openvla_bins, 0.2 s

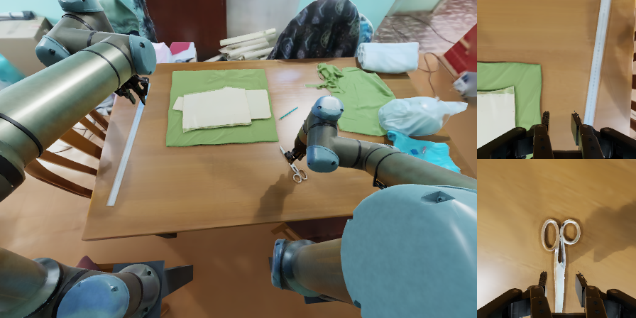R 228 1 796, -3 44 90, -89 40 -23, 38. L -364 -214 714, -4 44 90, -100 6 -7, 31. Camera 757, 3 -44 -90

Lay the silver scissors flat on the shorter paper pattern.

128 129 129 128 128 128 112 128 128 128 128 128 128 89
